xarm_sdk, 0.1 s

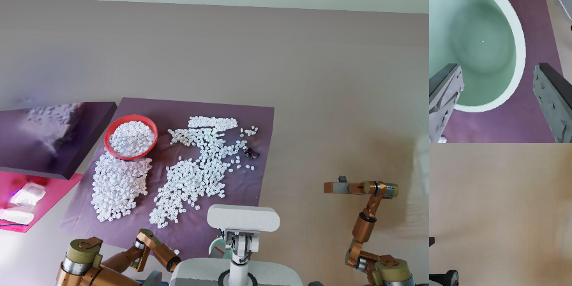R 427 -465 163, 29 -1 -96, -1 -100 0, 84. L 104 54 107, 24 -17 -96, -83 47 -29, 37. Camera 6 54 1358, 46 3 -89, 6 -100 0
right.set_servo_cartesian([427.2, -465.3, 162.9, 179.8, -16.7, -0.6])
right.set_gripper_position(847)
left.set_servo_cartesian([104.1, 53.6, 106.8, -163.2, -1.6, -120.2])
left.set_gripper_position(373)

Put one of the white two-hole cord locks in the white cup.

right.set_servo_cartesian([427.2, -465.3, 162.8, 179.8, -16.7, -0.7])
left.set_servo_cartesian([108.1, 56.7, 118.3, -163.5, -1.8, -120.0])
left.set_gripper_position(358)
